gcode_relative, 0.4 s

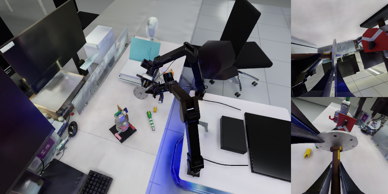R 420 -139 108, 18 89 -42, 97 -8 23, 18. L 379 -89 144, 87 10 -48, 3 97 25, 4. Camera 201 627 1023, 16 -60 -79, -97 -26 0

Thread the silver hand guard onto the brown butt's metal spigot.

T1 G91 G1 X0.4 Y-0.4 Z-0.9 A-0.2 B-0.2 C-0.1 S0.0
T2 G91 G1 X0.0 Y0.0 Z0.0 A0.3 B-0.1 C0.1 S17.3
